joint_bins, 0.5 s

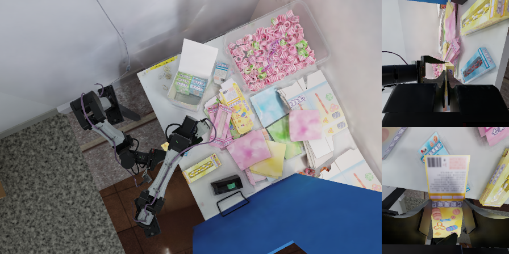R joints 45 126 119 -70 5 29, 316 8 127, 22 9 -97, 27 -96 -3, 61. L joints -80 100 38 46 -49 70, 220 -40 146, 86 -48 -17, -22 -4 -97, 2. Camera 339 -25 1284, 2 6 -100, 94 -33 0

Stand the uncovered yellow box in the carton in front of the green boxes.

128 128 128 128 128 128 255 128 127 128 128 128 127 0
